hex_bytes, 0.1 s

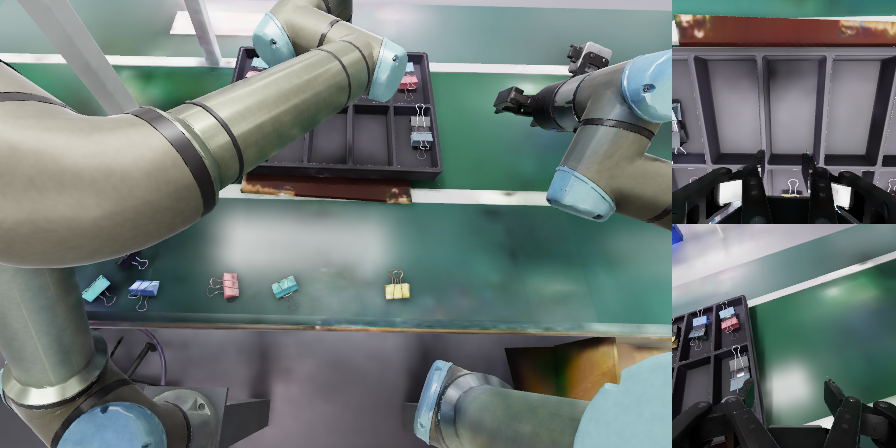R 364 497 490, 1 77 63, 94 20 -27, 73. L 5 563 624, 5 98 21, -100 3 8, 41. Camera 748, 1 90 44, 100 -1 0

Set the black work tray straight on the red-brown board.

8008008008008008002A08A286E6CF81F78583F84E
